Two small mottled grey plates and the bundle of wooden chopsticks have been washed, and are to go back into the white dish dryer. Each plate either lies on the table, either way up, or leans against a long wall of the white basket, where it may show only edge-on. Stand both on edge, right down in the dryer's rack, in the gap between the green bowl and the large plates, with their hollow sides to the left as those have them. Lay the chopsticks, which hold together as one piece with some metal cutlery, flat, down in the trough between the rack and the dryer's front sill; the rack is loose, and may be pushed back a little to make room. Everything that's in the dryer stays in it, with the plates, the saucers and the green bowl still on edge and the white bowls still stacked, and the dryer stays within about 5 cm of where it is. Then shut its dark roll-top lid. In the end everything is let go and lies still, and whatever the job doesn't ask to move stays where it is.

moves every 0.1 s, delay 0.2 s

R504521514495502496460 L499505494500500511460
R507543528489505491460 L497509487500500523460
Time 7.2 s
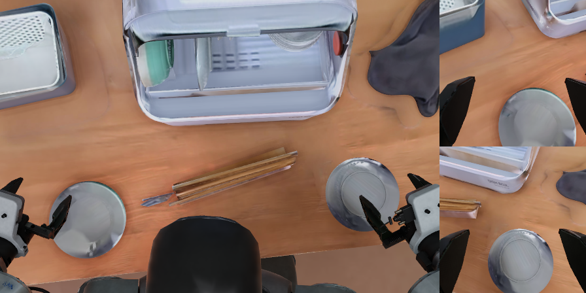C581 R560693266466558574592505538082e562689204 L424696266531557576594496465082e427695203

R505555533481509488469 L497514483498503532460
R499557529475512488488 L498514484496507534475
R498551524471514490500 L504515485495513532488e520431441
R501547519468515491500 L513513490497518527500
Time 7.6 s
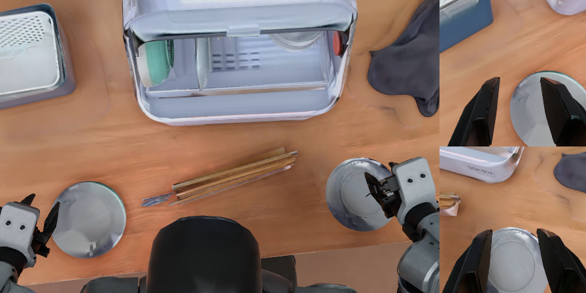C581 R561707277477573564595502531037e565688213 L420702259511568572591523465027e433689193

R499543516466515492500e516456557 L513512494500520525500
R492537514465515496500e502462564 L511516490498521525500
R493525507474512498500 L511519485498523526500
R500517494484507499500 L510523480497523526500
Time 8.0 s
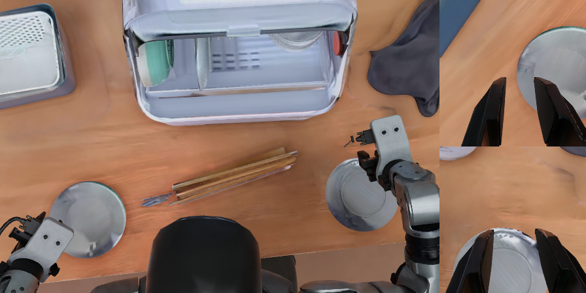C581 R562721287495592539599499516037e570681230 L424708254503574567570546446025e439671179

R502510490494502500500 L510525475498524525500
Re505489498 L511524473500526523500
R500496503e505486498 L513523469504526521500
R498496503 L513523466507526519500
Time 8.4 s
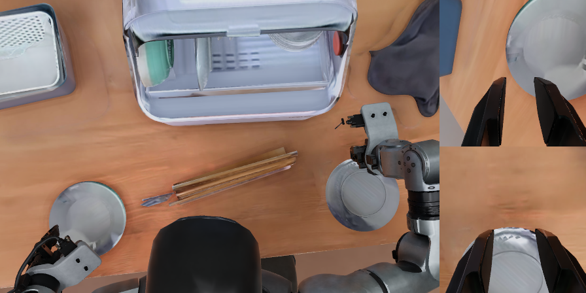C581 R562726285498597525600500510037e569676238 L425716246498573568537564433025e448670176

R496498503 L514522463511525517500
R500497503 L513520461514525516500
R501497503e503489499 L510514471508516509500
R501499502e503490499 L506509480500508503500
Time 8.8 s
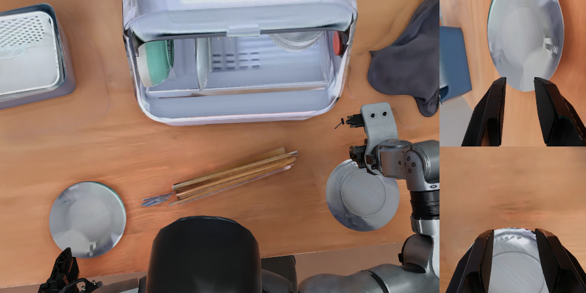C581 R562726285497597525600501510037e570673238 L428722236503559581501581441025e454672175

L502501491
R499501499 L500500495
L499500497
L499500497
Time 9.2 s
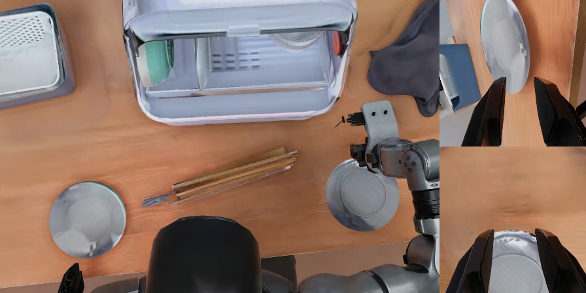C581 R562725286497596526600500510037e571672238 L430724232508558581495582442025e456675176

L499500497
L500500498
hold
hold
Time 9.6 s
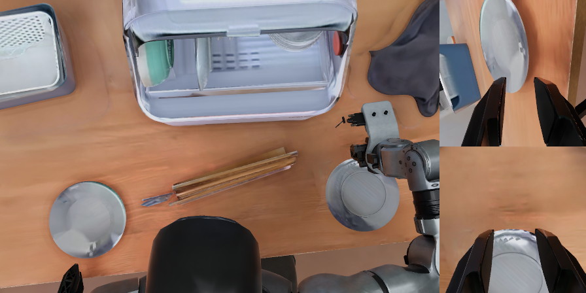C581 R562725286497597526600501510037e571671238 L429724231507559581495581442025e456675176

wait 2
R500509500 L500505506
R500518499 L500511512
R501522498 L501514517
R501521497 L501514518
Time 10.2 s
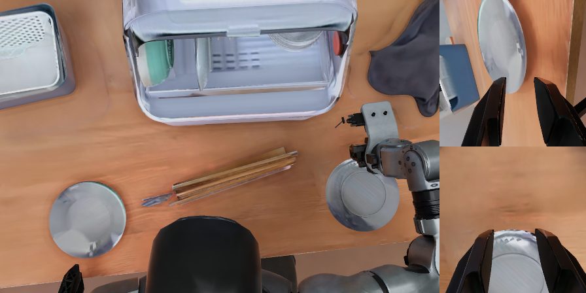C581 R562728286497597526600501509037e571672238 L430726233507559580495581441025e456676176

R501516497 L501513517
R501512496 L501512517
R501507494e503497495 L501508511
R501504492e504495494 L501504506
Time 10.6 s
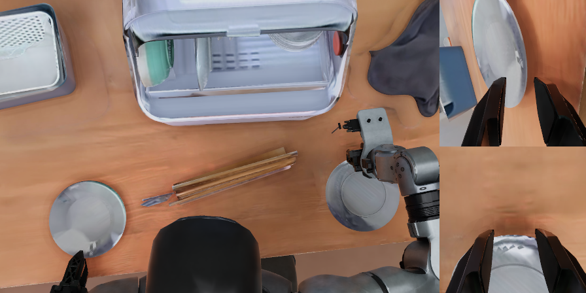C581 R562733284497597526600501509037e571674236 L430730238507559580495581441025e455681178

R499502489 L501501502
R499502488 L501500503
R500501487 L501500503501500500475
R500501485 L501500503501500500475
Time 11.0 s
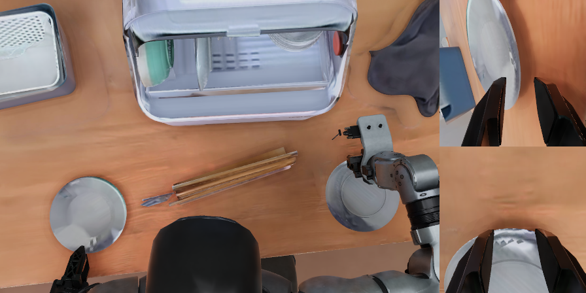C581 R562734281497596527600500510037e572673233 L430731239507559580495580441025e454682179

R500501483 L501500503501500500489
R500501483 L501503499
R501501483
R501502482
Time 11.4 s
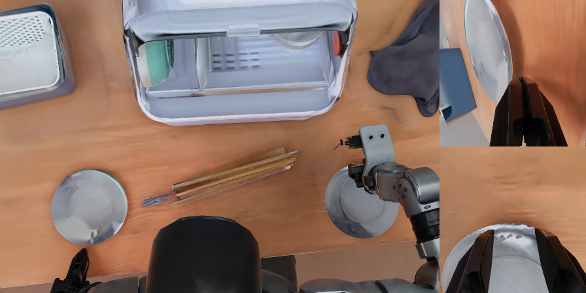C581 R563734277497596528600500509037e573671229 L430731240507559580495581441000e454682179

R501502482 L500486499
R501502481 L500473497500500499500
R501503480 L507465504501502491500
R501503480 L514465513502504484500
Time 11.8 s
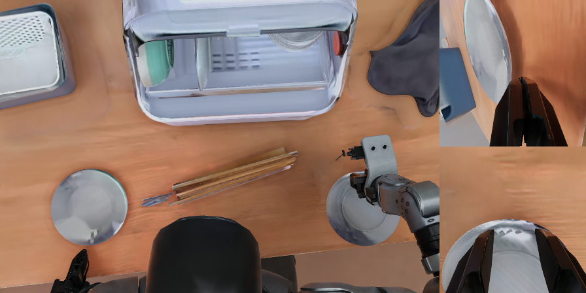C581 R563733272497596529600500509037e574668224 L430728239506560579495580440000e453680178

R501503484 L522468522501506474500
R500503490 L527470526500506469500
R500504492497500500500 L529471530500505466500
R500505492497500500500 L530471531499503465500
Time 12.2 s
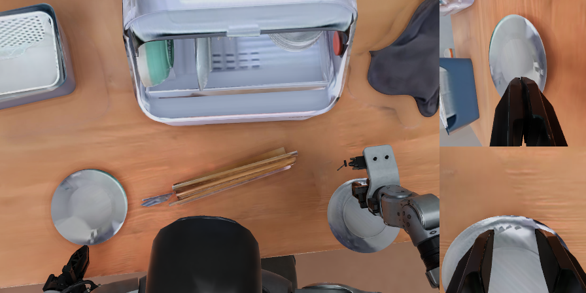C581 R564733269498596529600500510037e574666221 L437718244528558576509578437000e444672178

R500505492497500500500 L530472532497503464500
R500504492497500500500 L530472533496502464500
R501504492 L530472535495501464500
R500504493 L531472536494500465500
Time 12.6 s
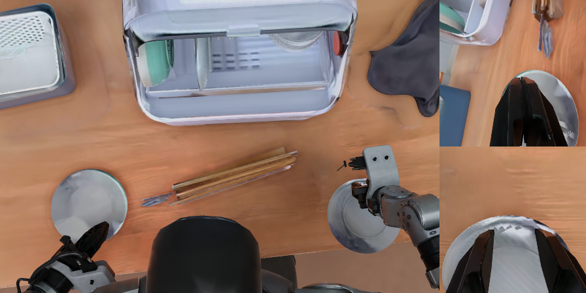C581 R563733269498596529600500510036e574666221 L448709255555545570533565432000e430668184

R501503495 L532473536492499465500
R500503495 L533473535491499465500
R500503495 L533474535489497466500
R500503495 L533476534486496467500
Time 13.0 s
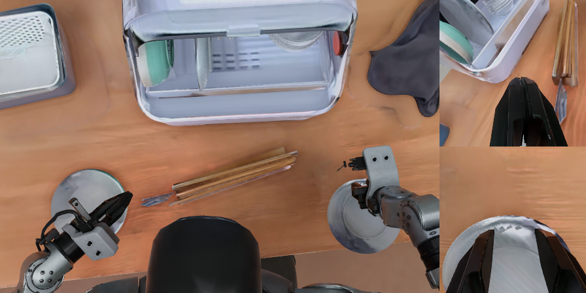C581 R563733269497596529600500510036e574666221 L460700267570526566554541426000e420671195

R501503495 L533478532483495468500
R501503495 L533480530482494468500
R500503495e500506498 L521489517486496479500
R500503495e500506498 L510499505491498490500
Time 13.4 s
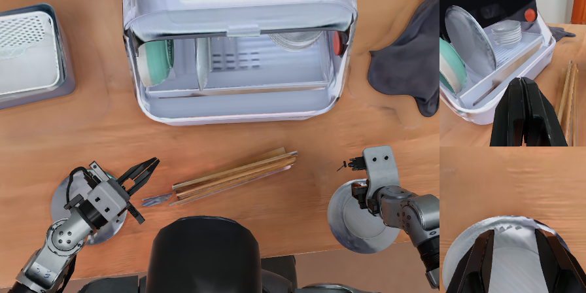C581 R563733269497596529600500510036e574666221 L472690280573509567567506426000e415676207

R501503495 L502502499496499498500
R502502494 L502498500
R502502495 L502497500
R501502495 L502496500
